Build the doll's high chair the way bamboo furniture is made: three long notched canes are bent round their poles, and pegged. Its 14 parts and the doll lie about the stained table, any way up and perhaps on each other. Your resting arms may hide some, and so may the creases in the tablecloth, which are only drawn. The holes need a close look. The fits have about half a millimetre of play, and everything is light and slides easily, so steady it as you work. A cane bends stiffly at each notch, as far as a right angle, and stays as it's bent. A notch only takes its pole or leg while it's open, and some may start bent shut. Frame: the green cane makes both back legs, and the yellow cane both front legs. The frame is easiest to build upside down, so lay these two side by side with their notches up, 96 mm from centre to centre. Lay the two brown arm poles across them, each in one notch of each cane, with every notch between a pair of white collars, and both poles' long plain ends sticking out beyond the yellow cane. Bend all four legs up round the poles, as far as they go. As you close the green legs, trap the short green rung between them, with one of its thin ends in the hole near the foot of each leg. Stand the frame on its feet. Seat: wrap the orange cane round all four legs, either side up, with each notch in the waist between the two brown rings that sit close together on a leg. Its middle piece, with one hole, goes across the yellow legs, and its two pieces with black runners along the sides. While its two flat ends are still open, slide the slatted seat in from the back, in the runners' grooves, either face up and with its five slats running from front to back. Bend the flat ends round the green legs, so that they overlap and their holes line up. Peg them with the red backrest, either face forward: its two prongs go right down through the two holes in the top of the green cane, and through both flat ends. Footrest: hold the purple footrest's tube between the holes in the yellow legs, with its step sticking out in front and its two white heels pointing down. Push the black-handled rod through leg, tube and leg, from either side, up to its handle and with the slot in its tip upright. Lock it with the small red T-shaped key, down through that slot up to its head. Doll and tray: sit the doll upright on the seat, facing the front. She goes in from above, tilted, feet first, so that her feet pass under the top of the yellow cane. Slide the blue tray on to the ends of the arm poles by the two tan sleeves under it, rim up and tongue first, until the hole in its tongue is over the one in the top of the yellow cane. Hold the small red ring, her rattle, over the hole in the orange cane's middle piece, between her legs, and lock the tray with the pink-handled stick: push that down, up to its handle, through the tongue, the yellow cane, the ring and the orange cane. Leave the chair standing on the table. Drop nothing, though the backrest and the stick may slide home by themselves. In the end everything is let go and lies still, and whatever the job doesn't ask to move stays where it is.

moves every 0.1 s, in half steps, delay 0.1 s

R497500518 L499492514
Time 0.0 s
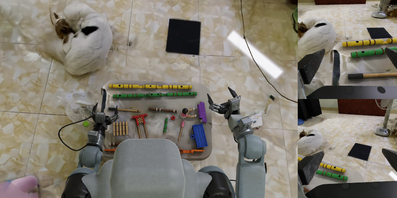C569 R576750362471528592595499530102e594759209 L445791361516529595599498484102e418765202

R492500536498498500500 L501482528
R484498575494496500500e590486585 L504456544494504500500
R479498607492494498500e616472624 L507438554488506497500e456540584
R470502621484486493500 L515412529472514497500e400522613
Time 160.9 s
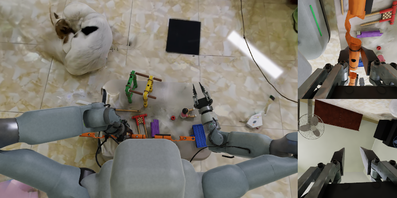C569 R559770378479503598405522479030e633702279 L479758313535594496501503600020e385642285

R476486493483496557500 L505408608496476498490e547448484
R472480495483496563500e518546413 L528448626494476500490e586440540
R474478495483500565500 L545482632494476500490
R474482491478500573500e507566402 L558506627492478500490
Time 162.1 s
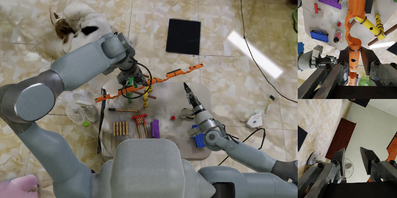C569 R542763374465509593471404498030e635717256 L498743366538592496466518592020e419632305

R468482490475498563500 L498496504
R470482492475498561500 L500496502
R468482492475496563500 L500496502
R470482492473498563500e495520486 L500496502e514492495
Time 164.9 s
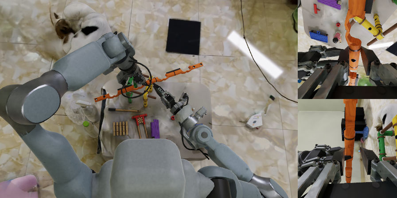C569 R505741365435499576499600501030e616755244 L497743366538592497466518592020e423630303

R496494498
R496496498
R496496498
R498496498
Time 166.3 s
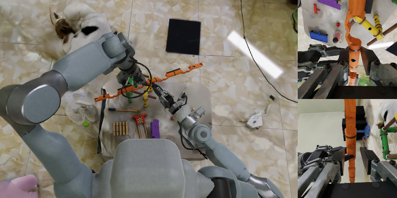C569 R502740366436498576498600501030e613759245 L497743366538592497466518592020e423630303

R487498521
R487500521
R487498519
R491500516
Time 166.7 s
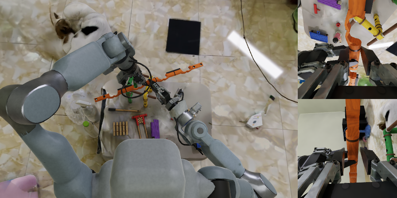C569 R499740370436498576498600501030e609763250 L497743366538592497466518592020e423630303

R491500514
R491502514
R491500514
R493502514
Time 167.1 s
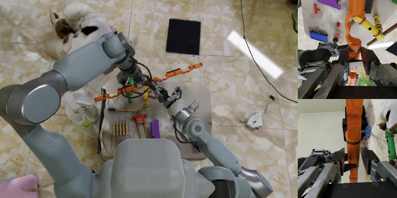C569 R497740372436498576497600501030e607765253 L497743366538592497466518592020e423630303

R497500510500500498480
R500502506500500498480
R500500502502500498486
R500500502500500500490
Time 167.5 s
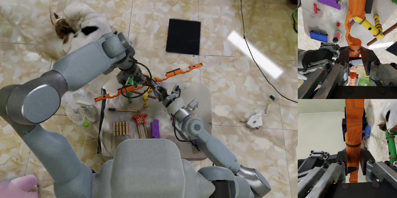C569 R497740373436498576498600501020e607766254 L497743366538592497466518592020e423630303

R500500502500500500490
R500500502500500500490
hold
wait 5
L500502500500500500514
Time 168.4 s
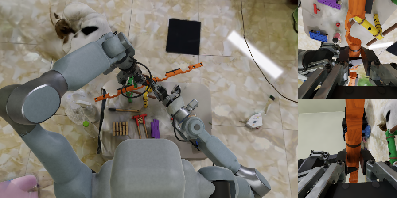C569 R497740373436498576498600501020e607766254 L497743366538592497466517592020e423630303

L500502500500500500511
L500502498500500500508
hold
hold
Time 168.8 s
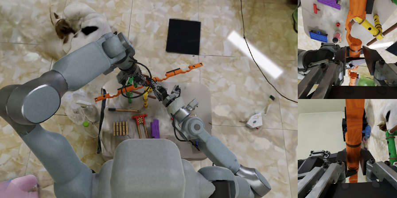C569 R497740373436498576498600501020e607766254 L497743366538592497466517592030e423630303

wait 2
L496490502
L492480502
L482462505
L476448507
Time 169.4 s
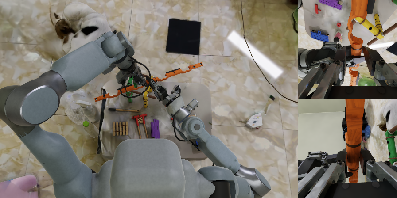C569 R497740373436498576498600501020e608765254 L496739366538592496466518592030e422629301

R513504487500490500490 L480454509
R527508473500480500490 L486468509
R561550473500466496490 L492486504e514490491
R581582474500450498490 L496494504e518490493
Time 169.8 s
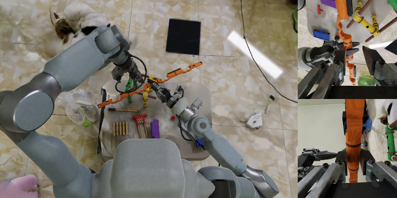C569 R500741367423495563496600502020e614758253 L493732366539592497466518592030e421627298

R594618503496452496490
R587632520496456496490
R560636533498450496490
R542638540498446496490e524312784
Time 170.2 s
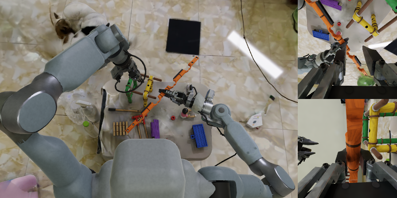C569 R512762367406495534495600501020e622746263 L493732367538592497466517592030e423626297

R503628528500432494490e463306833
R493640528501422488490e387302869
R492634538503436480490e373328824
R498628548508448470490e370350774
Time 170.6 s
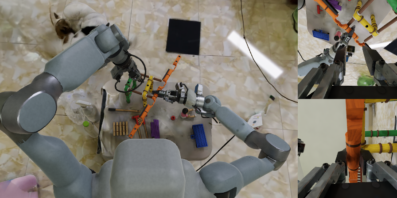C569 R500767367403480512479598497020e619737290 L493732367538592497466517592030e423626297

R518636547510462458490e385368710
R524638537510472454490e404396653
R500500500500500500490
R500500500500500500490
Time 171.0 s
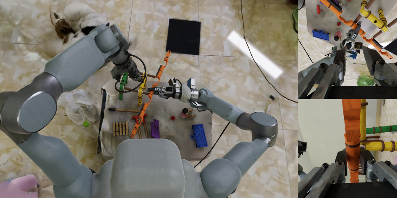C569 R496766371403478506478597498020e613730306 L493732367538592497466517592030e423626297

R519506487
R506512492
R508502498
R502502498e505518484
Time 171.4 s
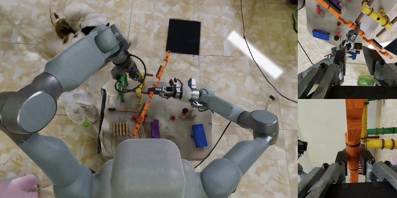C569 R498767370403477505477597496020e613729307 L493732367538592497466517592030e423626297

Re505518484
R504502500
R504504498
R504504498
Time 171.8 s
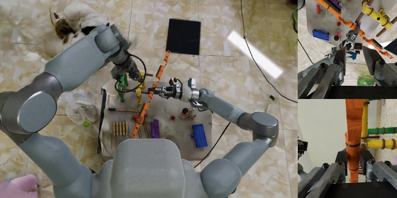C569 R498767370403477505476597496020e614730306 L493732367538592497466517592030e423626297

R504504498
R502504498
hold
hold
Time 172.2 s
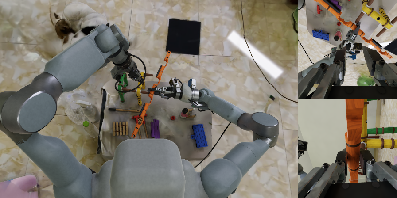C569 R498767370403477506477597496020e614730305 L493732367538592497466517592030e423626297

hold
R514500497500500496490
R528500495500500492490
R536496496503500490490
R532494496503500490490e518454499
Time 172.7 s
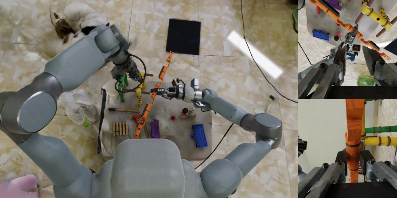C569 R503767369402481506481598496020e616727304 L493732367538592497466517592030e423626297

R528500495503498490490e514454505
R526504495503498490490
R522514495502500492490
R518522495502500492490
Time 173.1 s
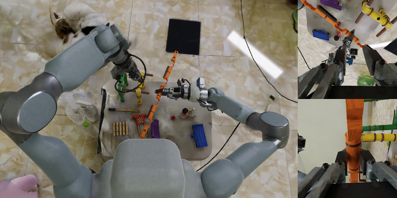C569 R508769368401488505488599498020e619721304 L493732367538592497466517592030e423626297

R512528495500500494490e495480514
R514532499500502494490e493478520
R506520498
R506516500502500496490
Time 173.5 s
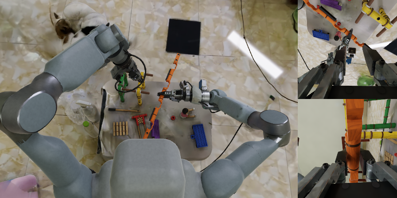C569 R510774366400492505492600498020e618719305 L493732367538592497466517592030e423626297

R508516500502500496490
R508518500e491484518
R504512500500500498490e489480521
R502510500
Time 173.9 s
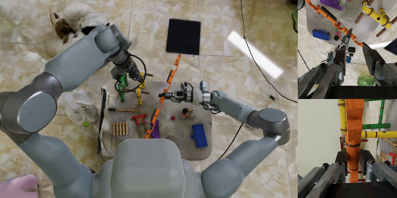C569 R511778366400494505494600498020e618717306 L493732367538592497466517592030e423626297

R506510502502500496490
R506514500
R506514500500500496490e491486516
R504512500e489484517
